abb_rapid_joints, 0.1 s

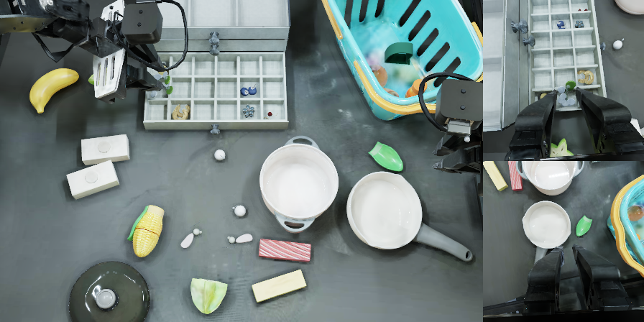R joints -6 -51 59 -2 54 4, 23 -273 147, 7 45 -89, 99 -16 0, 11. L joints 42 3 42 -63 27 94, 195 122 58, 0 -63 -78, -100 0 0, 24. Camera -254 -2 850, 36 -1 -93, 0 -100 1
T_ROB_R: MoveAbsJ [-6.3,-50.8,59.0,-1.6,53.9,4.4], vmax, fine, tool0;
T_ROB_R: g_MoveTo 11.1;
T_ROB_L: MoveAbsJ [41.7,3.5,41.8,-62.8,26.6,94.2], vmax, fine, tool0;
T_ROB_L: g_MoveTo 24.2;

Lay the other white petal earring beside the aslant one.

T_ROB_R: g_MoveTo 10.6;
T_ROB_L: MoveAbsJ [41.7,5.4,42.6,-68.2,25.3,100.0], vmax, fine, tool0;
T_ROB_L: g_MoveTo 0.0;
